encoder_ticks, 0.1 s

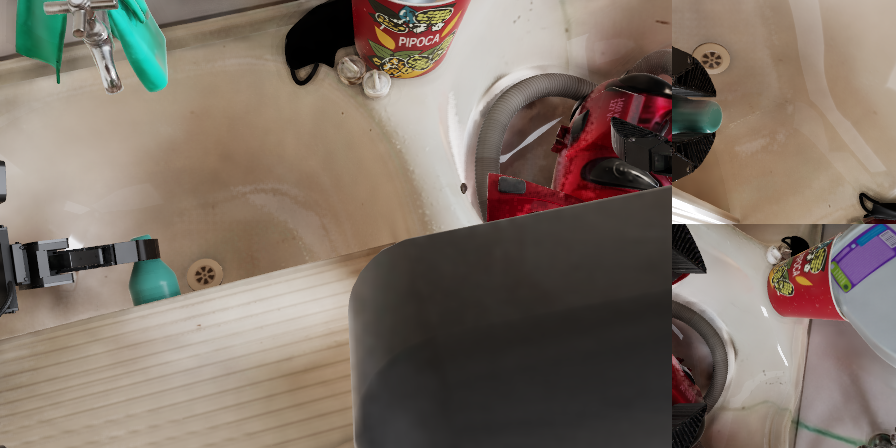R joints 22 -12 -31 -154 0 73 46, 372 -333 140, 79 22 -57, 26 -96 -1, 105. L joints -28 28 -11 -53 10 50 -74, 447 248 -98, 16 -81 -56, -36 -58 73, 30. Camera 55 86 751, 39 -10 -91, -25 -97 0
2297,1909,1690,290,2052,2874,2575,105,1733,2366,1926,1443,2161,2621,1205,30

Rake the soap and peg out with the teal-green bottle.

2297,1909,1690,290,2052,2874,2575,105,1774,2370,1941,1411,2169,2613,1214,0
